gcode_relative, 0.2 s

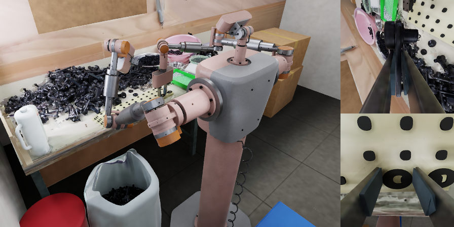R 508 -19 27, 10 -1 -99, 9 -100 2, 39. L 562 131 242, 45 -65 -61, -23 57 -79, 6. Camera -487 752 740, 63 -53 -56, -64 -77 0

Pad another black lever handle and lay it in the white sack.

T1 G91 G1 X0.4 Y-0.5 Z13.4 A-0.2 B0.0 C0.0 S36.2
T2 G91 G1 X0.0 Y0.0 Z0.0 A0.0 B0.0 C0.0 S0.0
